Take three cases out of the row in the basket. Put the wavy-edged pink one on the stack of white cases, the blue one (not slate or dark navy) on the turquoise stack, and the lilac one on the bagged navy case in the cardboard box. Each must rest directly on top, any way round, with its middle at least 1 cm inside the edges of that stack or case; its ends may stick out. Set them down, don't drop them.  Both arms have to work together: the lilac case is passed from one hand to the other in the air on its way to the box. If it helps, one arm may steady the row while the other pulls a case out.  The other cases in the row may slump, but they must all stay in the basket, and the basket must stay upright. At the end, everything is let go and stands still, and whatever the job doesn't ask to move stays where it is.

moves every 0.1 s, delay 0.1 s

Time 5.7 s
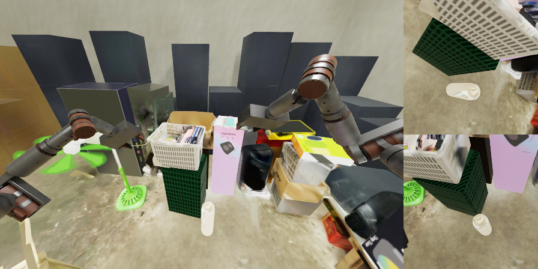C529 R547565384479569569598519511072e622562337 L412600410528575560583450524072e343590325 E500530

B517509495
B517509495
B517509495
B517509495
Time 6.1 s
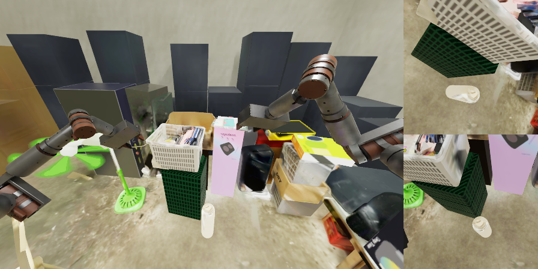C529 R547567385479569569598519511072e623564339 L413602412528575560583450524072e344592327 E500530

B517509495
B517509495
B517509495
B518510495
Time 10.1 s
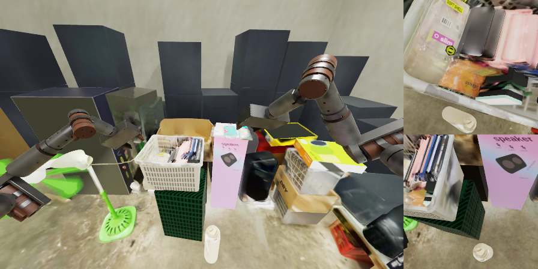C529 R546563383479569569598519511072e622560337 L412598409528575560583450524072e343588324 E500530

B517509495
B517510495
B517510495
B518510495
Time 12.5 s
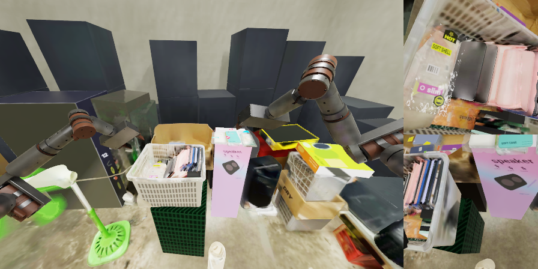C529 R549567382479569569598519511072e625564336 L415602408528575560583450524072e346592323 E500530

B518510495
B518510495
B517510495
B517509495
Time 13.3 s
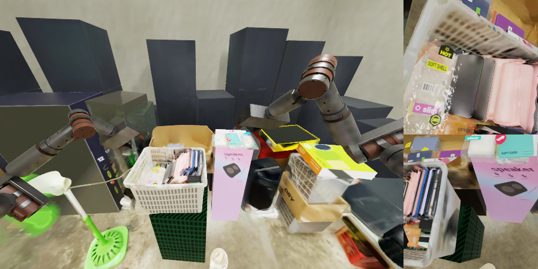C528 R546564384478569569597519512072e622561339 L411599409527575561583450525072e343588323 E500530

B517510495
B517510495
B517510495
B517510495
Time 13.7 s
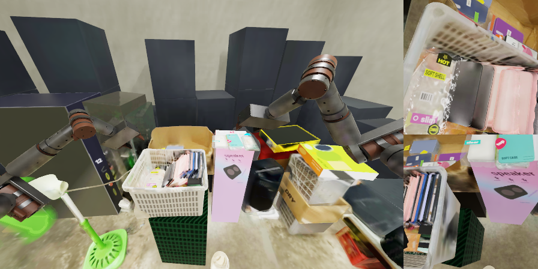C529 R546567382479569569598519511072e623564337 L412602408528575560583450524072e344592323 E500530

B517509495
B517509495
B517509495
B517509495
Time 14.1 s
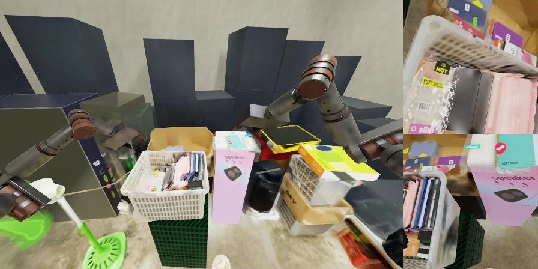C529 R549566384479569569598519511072e625563338 L415601410528575560583450524072e346591325 E500530

B517510495
B517510495
B517510495
B517509496
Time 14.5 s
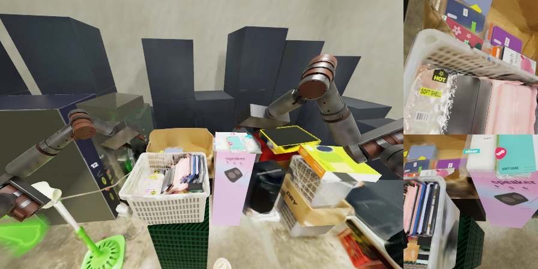C529 R547565383479569569598519511072e623562337 L413600408528575560583450524072e344589324 E500530

B517509495
B517509495
B517510495
B518510495
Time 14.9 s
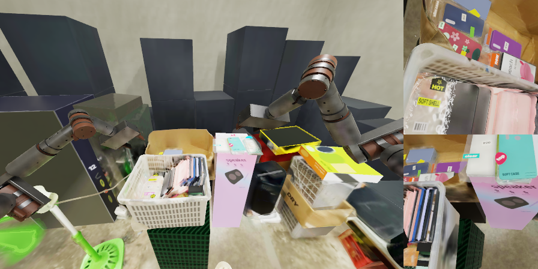C529 R548567382479569569598519511072e624564337 L414602408528575560583450524072e345591323 E500530

B517510495
B517509495
B517509495
B517509495
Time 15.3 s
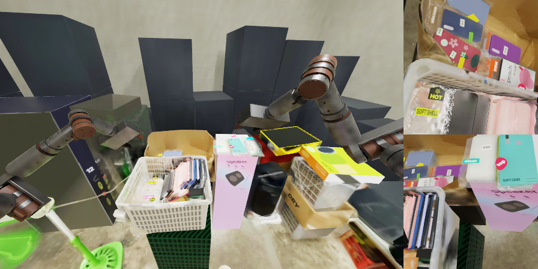C530 R545570383478569569597519512072e622567338 L411605408527575561583450525072e343595322 E500530

B517510495
B517510495
B517510495
B517509495
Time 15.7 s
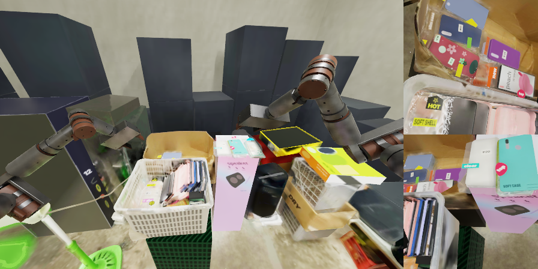C529 R545565383478569569598519512072e622562338 L411600408527575560583450525072e343590323 E500530

B517509495
B517509495
B517510495
B517510495
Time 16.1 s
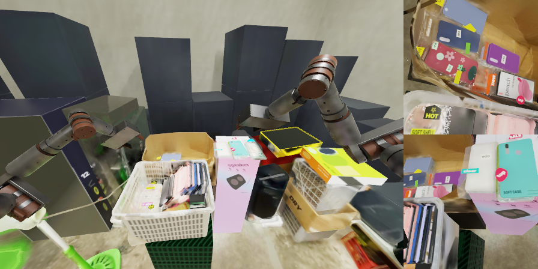C529 R545564381479569569598519511072e621561335 L411599407528575560583450524072e342588323 E500530

B517510495
B517510495
B517509495
B517509495
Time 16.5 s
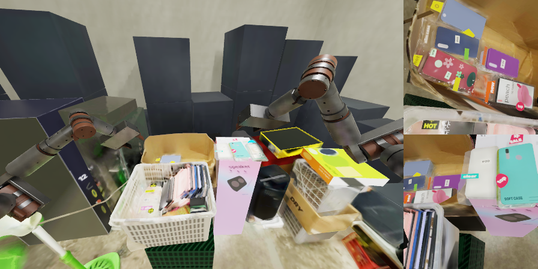C529 R549569384478569569597519512072e626566339 L415604408527575561583450525072e347594323 E500530

B517509495
B517509495
B517510496
B517510496
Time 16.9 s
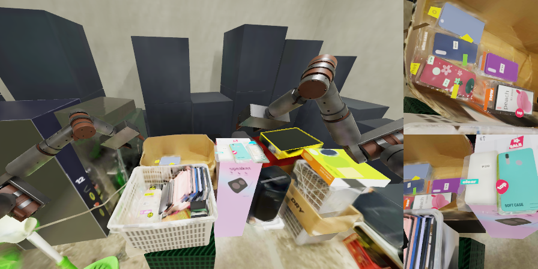C529 R548565383479569569598519511072e624562337 L414600409528575560583450524072e345589324 E500530

B517510495
B517510495
B517509495
B517509495
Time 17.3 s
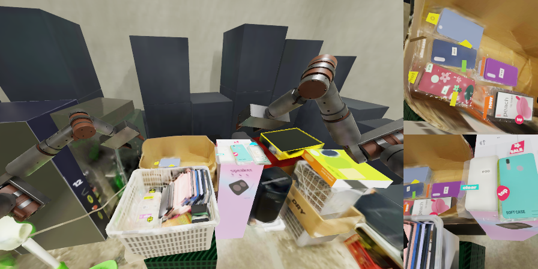C529 R551568384478569569597519512072e627565340 L416603408527575561583450525072e349593323 E500530

B517509495
B517509495
B513507496
B509505498
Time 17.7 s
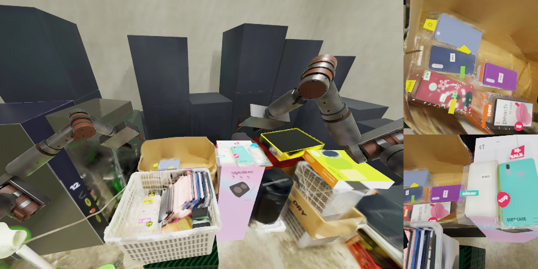C529 R550564383479569569598519511072e626561337 L415600409528575560583450524072e347589323 E500530

B504503499
hold
hold
hold
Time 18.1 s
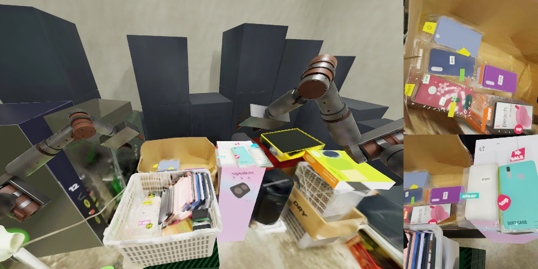C530 R545567382478569569597519512072e620565338 L411602407527575561583450525072e343592321 E500530

R491508498499500501500e494503501
R467529489495499501500e478511503
R440553476491498501500e457520504
R421569460489497501500e443528501
R414577445488496501500e435532496
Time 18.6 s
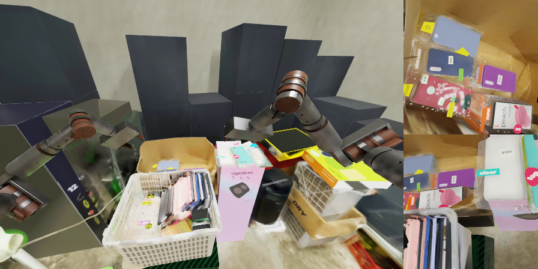C530 R523587373476576560597522511072e606571338 L411602407527575561583450525072e343592321 E500530

R417575434489496501500e434532490
R429566430491496501500e440528486
R447548441494497501500e454521485
R469528462496498500500e471512490
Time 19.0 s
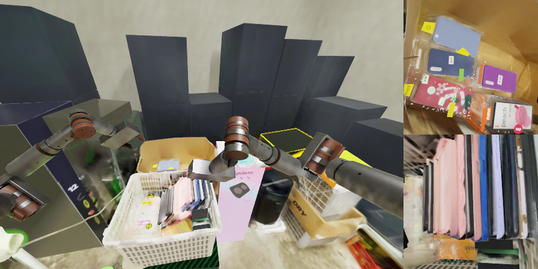C530 R493615346472583548596526511072e584582334 L411602407527575561583450525072e343592321 E500530

R489511485e490505496
R498502498
hold
hold
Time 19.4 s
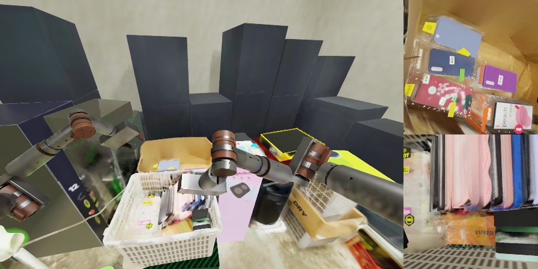C530 R490617342472584546596526512072e578584332 L411602407527575561583450525072e343592321 E500530

hold
R498505502501499500460
R495510504501499500460
R495512505500500500479
R495511505500500500493
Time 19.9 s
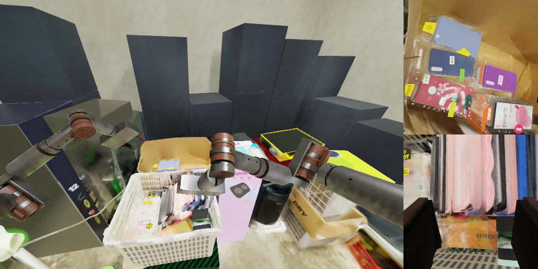C530 R488620344471583547596526513034e579586332 L411602407527575561583450525072e343592321 E500530

R495511504
R496510504
R498506502
R498506502
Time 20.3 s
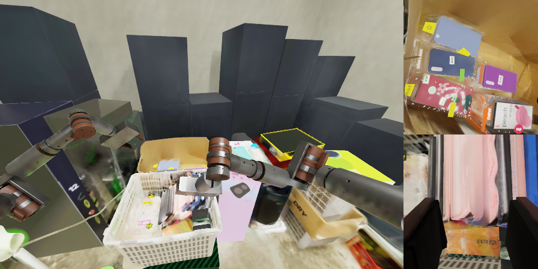C530 R487624345471583547596526513031e578588331 L411602407527575561583450525072e343592321 E500530

R496507503
R497507503
R497506503
R497505502
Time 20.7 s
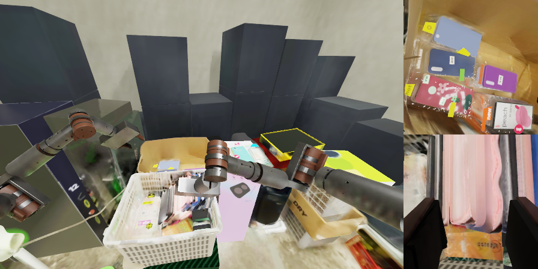C530 R486627347471583547596526513031e578589331 L411602407527575561583450525072e343592321 E500530

R498505501
R498505502
R498504502
R499503501
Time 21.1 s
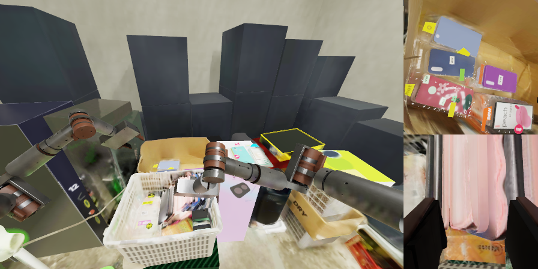C530 R485629348471583547596526513031e578590330 L411602407527575561583450525072e343592321 E500530

R499503501
R499503502500499500500
R499503501
R499503501
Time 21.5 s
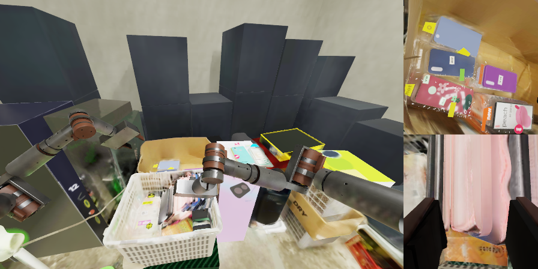C530 R484630348471583547596526514031e578590330 L411602407527575561583450525072e343592321 E500530

R498503501
R499502501
R500502501
R499503501
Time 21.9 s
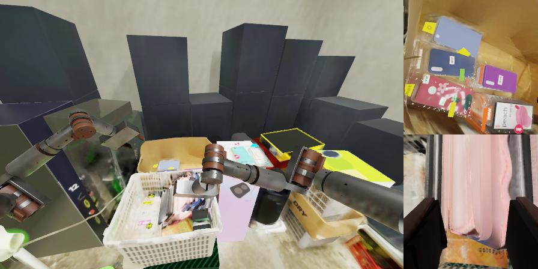C530 R484631349471583547596526514031e578591330 L411602407527575561583450525072e343592321 E500530

R499502501
R499502501
R499502501
R499502500
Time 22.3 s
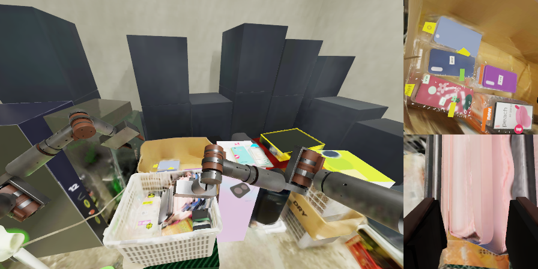C530 R483632349471583547596526513031e578591330 L411602407527575561583450525072e343592321 E500530

R499502501
R499502501
hold
hold
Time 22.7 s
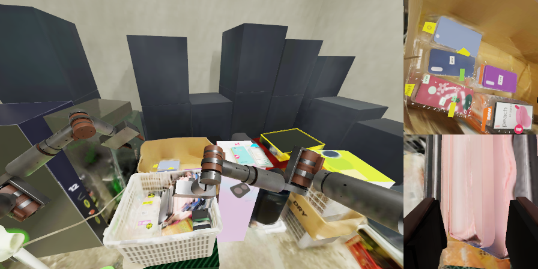C530 R483632349471583547596526513031e577592330 L411602407527575561583450525072e343592321 E500530

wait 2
R499504500
R498509499
R499507499
R500504500
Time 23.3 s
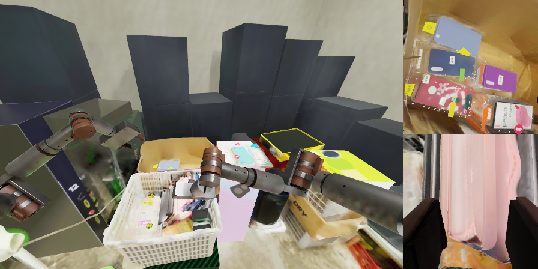C530 R482635349471583547596526514031e577593329 L411602407527575561583450525072e343592321 E500530

R500503500
R500503500
R500502498
R500502496
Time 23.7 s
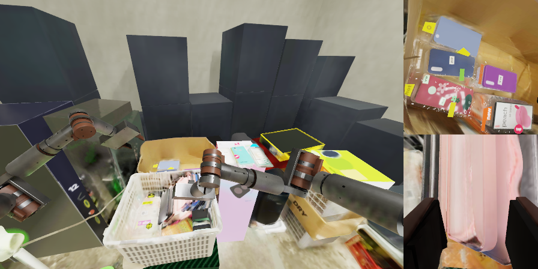C530 R482635349470583547596526514031e577593329 L411602407527575561583450525072e343592321 E500530

R499502494
R499502494
R500502495
R500502495
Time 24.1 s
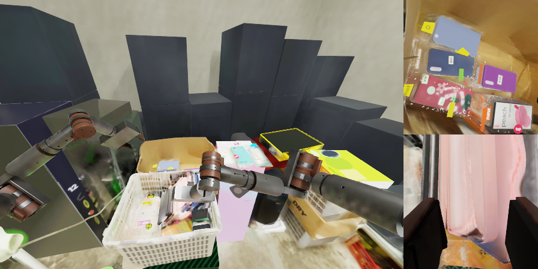C530 R482636347470583547595526514031e577594328 L411602407527575561583450525072e343592321 E500530

R499503494
R499503493
R499503493
R499503493
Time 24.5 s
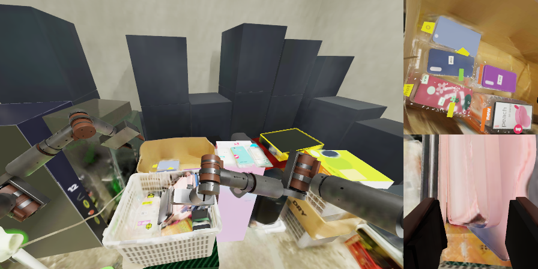C530 R481637344470583547596526514031e576595328 L411602407527575561583450525072e343592321 E500530

R499504494
R498504494
R498503494
R498503494
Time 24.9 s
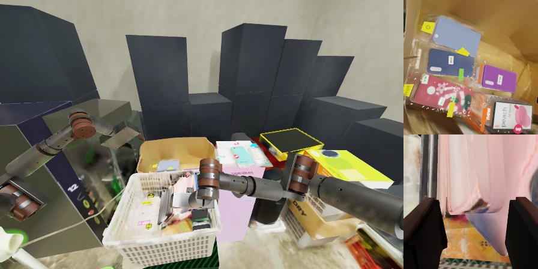C530 R481638342471583548596526514031e575596327 L411602407527575561583450525072e343592321 E500530

R502498495
R507492497
R508490499
R506496499498499502500
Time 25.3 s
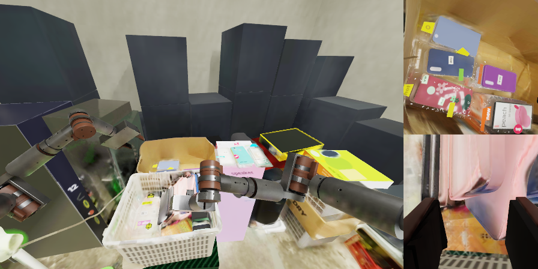C530 R482637339470583547595526514031e576596327 L411602407527575561583450525072e343592321 E500530

R503502498497499504500
R504503498497500504500
R504503497497499504500e513503503
R503503498498499504500
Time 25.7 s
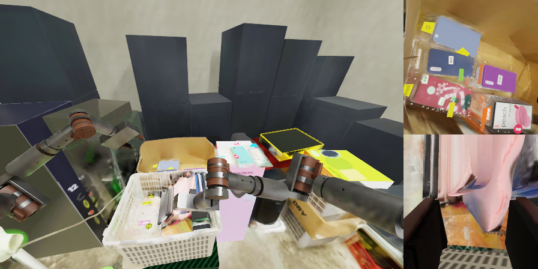C530 R484637338464583542593533515031e580597328 L411602407527575561583450525072e343592321 E500530

R503503499498500503500
R502503498
R502502499499500502500
R502502499498499503500
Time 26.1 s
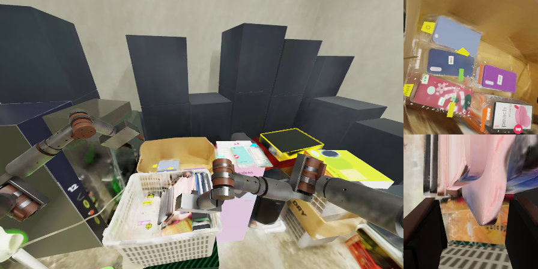C530 R485638338461583541592536515031e584599329 L411602407527575561583450525072e343592321 E500530

R503502499
R502502499499500502500
R501501498498500503500
R502502498
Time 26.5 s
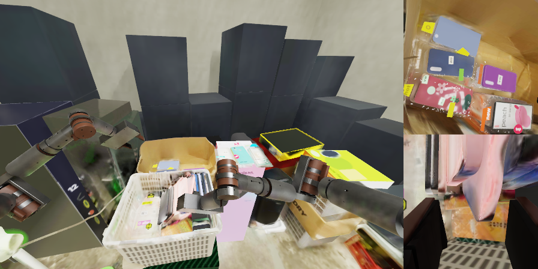C530 R485639337458582538591540514031e588601329 L411602407527575561583450525072e343592321 E500530

R502502499499500502500
R502502499498499502500
R502502499498500502500
R502502499499500502500
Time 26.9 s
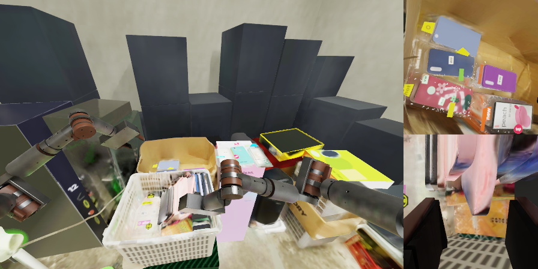C530 R486639336455582536589543514031e590602329 L411602407527575561583450525072e343592321 E500530

R502502498499499502500
R501501499498500502500
hold
hold
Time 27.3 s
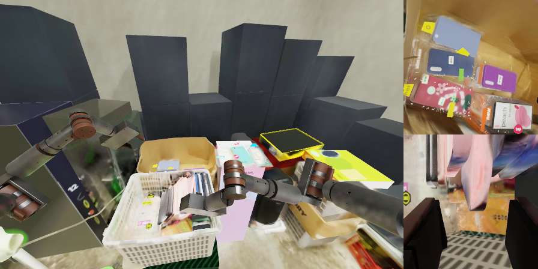C530 R486640336453581534588545513031e592604328 L411602407527575561583450525072e343592321 E500530

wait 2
R499503501
R497507503
R496508503
R496507503
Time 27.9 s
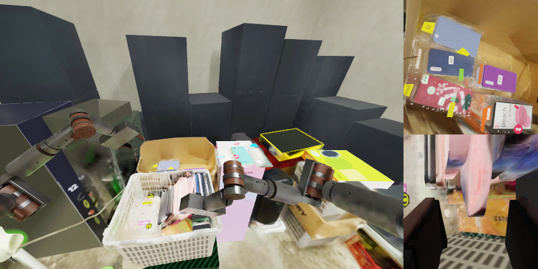C530 R486642337453581534588545512031e592604328 L411602407527575561583450525072e343592321 E500530

R496507503
R496508503
R496507502
R497505502
